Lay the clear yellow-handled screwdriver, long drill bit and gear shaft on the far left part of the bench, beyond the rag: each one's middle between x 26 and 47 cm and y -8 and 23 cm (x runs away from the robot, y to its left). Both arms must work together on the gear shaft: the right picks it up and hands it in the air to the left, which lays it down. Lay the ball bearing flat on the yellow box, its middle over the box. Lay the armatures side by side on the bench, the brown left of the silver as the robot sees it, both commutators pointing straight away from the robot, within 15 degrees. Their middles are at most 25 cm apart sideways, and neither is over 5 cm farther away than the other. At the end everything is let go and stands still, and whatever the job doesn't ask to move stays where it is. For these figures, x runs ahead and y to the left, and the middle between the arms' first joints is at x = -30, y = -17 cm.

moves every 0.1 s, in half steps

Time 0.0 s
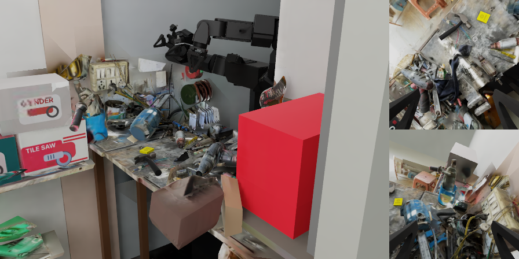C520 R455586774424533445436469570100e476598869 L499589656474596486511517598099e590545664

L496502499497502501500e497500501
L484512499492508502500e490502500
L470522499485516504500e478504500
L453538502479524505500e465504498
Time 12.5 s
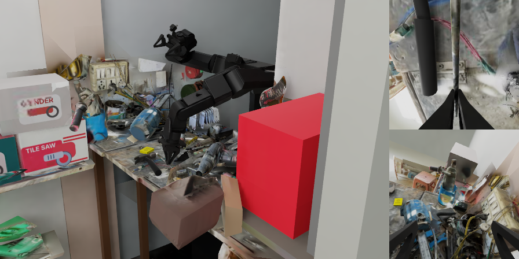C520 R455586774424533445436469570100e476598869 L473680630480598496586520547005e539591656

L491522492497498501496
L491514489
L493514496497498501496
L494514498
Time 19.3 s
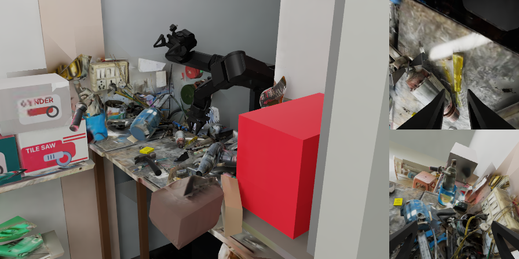C520 R455586774424533445436469570100e476598869 L499675710477596513585526454029e543576660

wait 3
L499504502
L499510504
L499512504
L501514506
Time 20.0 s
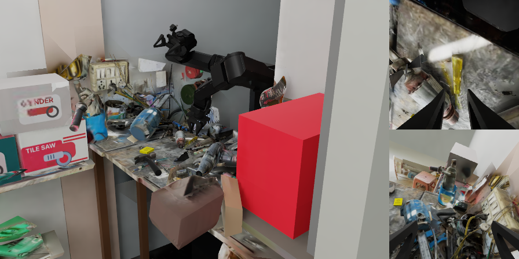C520 R455586774424533445436469570100e476598869 L499676710477596513585527455029e543577660

L499516504
L499516504
L498518503
L496518502
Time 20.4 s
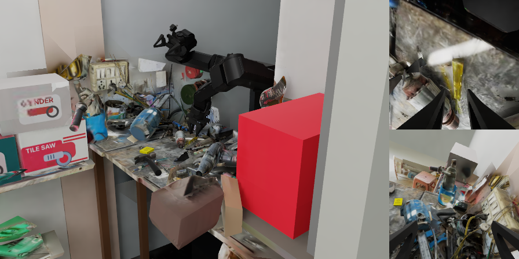C520 R455586774424533445436469570100e476598869 L499678711477596514585527455029e541579660

L497518501
L496518499
L495520497
L493520496
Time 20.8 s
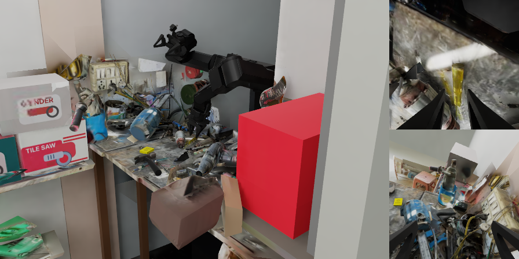C520 R455586774424533445436469570100e476598869 L499681712477596514585527454029e540581660

L493520496e485504512
L491520496e484502513
L493518493
L493518493
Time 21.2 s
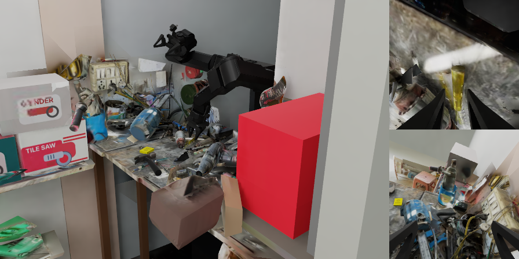C520 R455586774424533445436469570100e476598869 L498683712476596513585527454029e538582661

L493520496
L493520496
L492518494
L492520494
